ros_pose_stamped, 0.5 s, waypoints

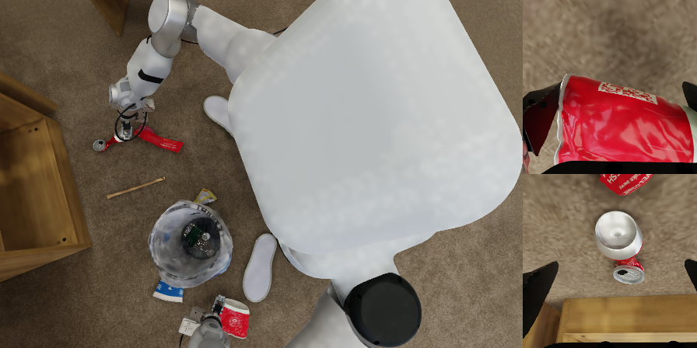R 524 -541 88, 51 -7 -86, 13 99 0, 98. L 393 266 76, 5 -3 -100, -68 -73 -1, 93. Camera 123 37 1180, -7 -17 -98, -93 36 0
right_pose: {position: {x: 0.5236, y: -0.5409, z: 0.0879}, orientation: {x: 0.060, y: 0.961, z: -0.019, w: 0.268}}
right_gripper: {position: 0.0977}
left_pose: {position: {x: 0.3935, y: 0.2662, z: 0.0759}, orientation: {x: 0.931, y: -0.364, z: 0.027, w: 0.008}}
left_gripper: {position: 0.0934}

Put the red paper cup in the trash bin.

right_pose: {position: {x: 0.5545, y: -0.5456, z: 0.0376}, orientation: {x: 0.060, y: 0.961, z: -0.023, w: 0.269}}
right_gripper: {position: 0.0805}
left_pose: {position: {x: 0.4272, y: 0.2282, z: 0.1684}, orientation: {x: 0.931, y: -0.361, z: 0.040, w: 0.040}}
left_gripper: {position: 0.0791}
